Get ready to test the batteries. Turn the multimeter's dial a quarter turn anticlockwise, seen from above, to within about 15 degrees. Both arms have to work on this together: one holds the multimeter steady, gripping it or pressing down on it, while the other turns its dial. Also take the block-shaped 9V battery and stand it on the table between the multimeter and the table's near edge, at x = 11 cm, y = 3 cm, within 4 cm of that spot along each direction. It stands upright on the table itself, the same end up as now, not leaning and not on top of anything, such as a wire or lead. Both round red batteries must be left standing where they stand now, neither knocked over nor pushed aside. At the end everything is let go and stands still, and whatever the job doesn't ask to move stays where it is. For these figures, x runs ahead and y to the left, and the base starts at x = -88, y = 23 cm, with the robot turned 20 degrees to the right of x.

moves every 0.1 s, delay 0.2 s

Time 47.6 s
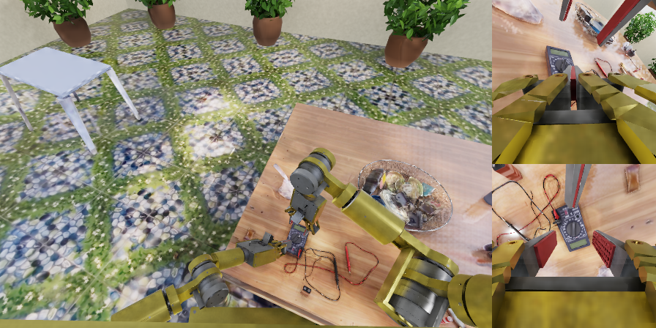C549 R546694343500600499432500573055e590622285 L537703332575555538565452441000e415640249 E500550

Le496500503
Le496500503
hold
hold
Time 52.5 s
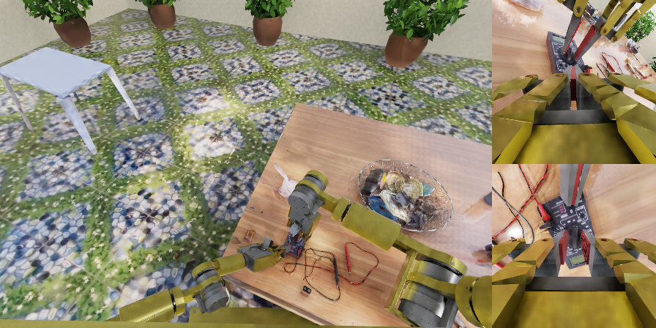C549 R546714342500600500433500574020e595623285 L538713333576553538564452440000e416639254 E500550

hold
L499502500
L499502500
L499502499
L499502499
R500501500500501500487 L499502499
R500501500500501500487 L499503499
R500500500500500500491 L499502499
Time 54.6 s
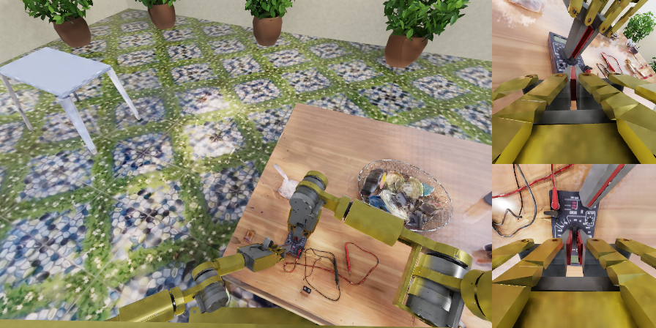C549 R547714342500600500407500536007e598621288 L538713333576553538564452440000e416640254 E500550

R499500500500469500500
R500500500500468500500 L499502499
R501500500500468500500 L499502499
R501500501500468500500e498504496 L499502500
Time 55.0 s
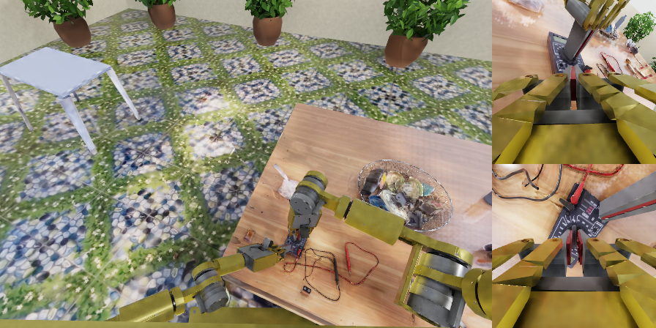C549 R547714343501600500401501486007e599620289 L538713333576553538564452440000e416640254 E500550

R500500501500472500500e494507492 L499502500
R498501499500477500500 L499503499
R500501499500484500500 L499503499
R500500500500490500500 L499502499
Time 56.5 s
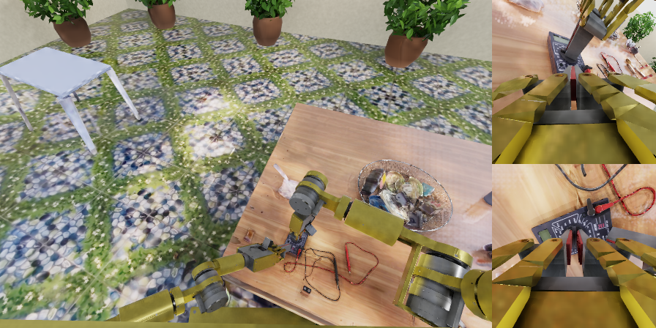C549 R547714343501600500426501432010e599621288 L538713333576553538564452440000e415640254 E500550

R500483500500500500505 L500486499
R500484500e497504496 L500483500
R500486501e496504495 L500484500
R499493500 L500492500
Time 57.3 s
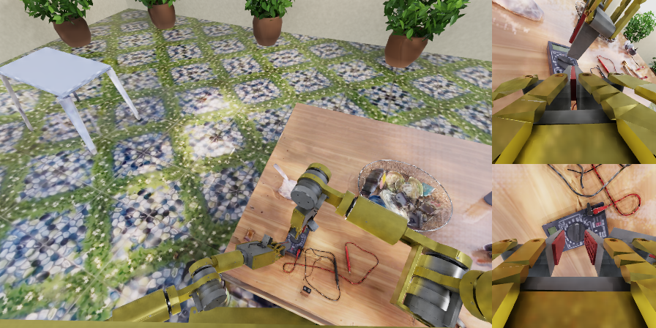C549 R547707343501600501426501433030e598621288 L537707333575554538564452440000e413640252 E500550

R500491500500501500535 L492491496499500500540
R499482500500500500526 L485480492500501500540
R499475500500500500509 L478471487500500500539
R500473501 L475469486501500500525e475504479
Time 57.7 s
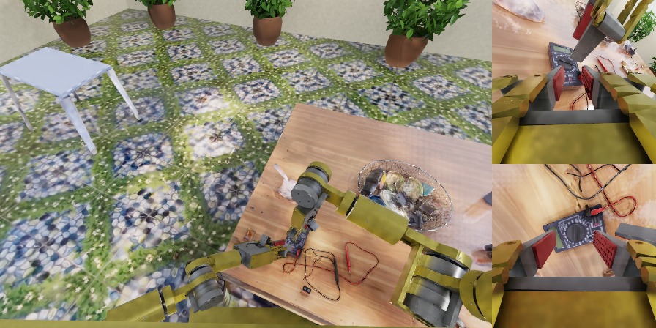C549 R547704342501600500427501432060e598621288 L534704332575554538564452440033e409641251 E500550

R500473501 L476470486500500500515
R499480501 L482479490
R499488501 L489487494
R500495501 L495494497
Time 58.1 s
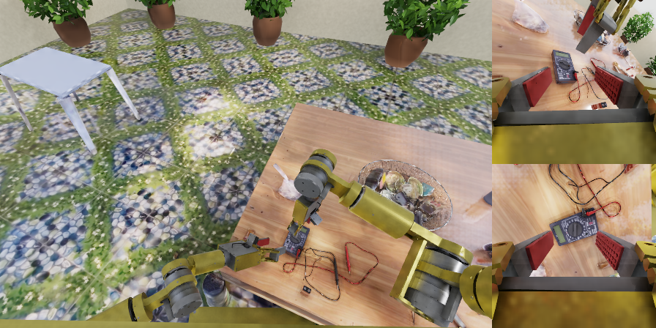C549 R547693342501600500426501432064e598619290 L524691326575554538565452440065e399642245 E500550

Le504501493
Le505501494
hold
hold
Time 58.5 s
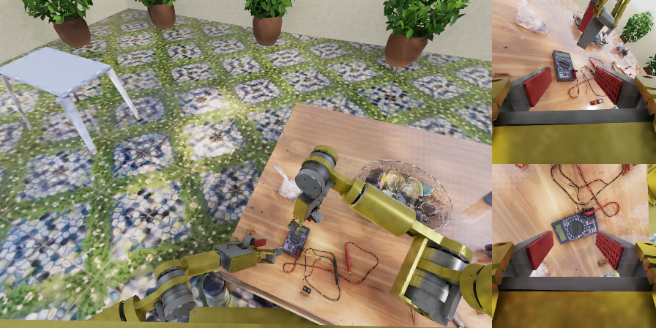C549 R547691343501600500426501432064e598619290 L522689325575555537565453440065e397642243 E500550

hold
hold
hold
hold
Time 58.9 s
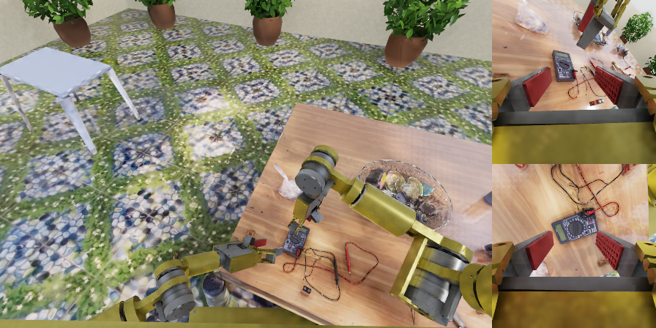C549 R547691343501600500426501432064e598619290 L522689325575555537565452440065e397642242 E500550

hold
hold
hold
hold
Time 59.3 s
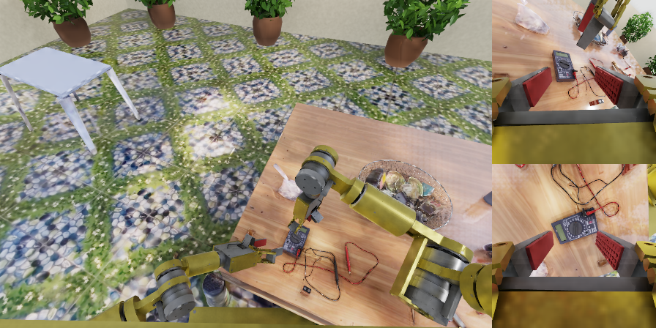C549 R547691343501600500426501432064e598619290 L522689325575555537565452440065e397642242 E500550

hold
hold
hold
hold
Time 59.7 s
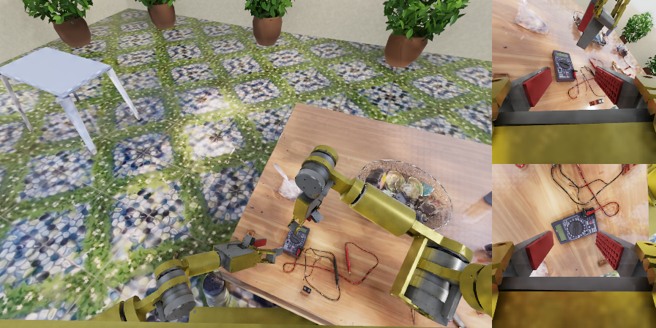C549 R547691343501600500426501432064e598619290 L522689325575555537565452440065e397642242 E500550

done
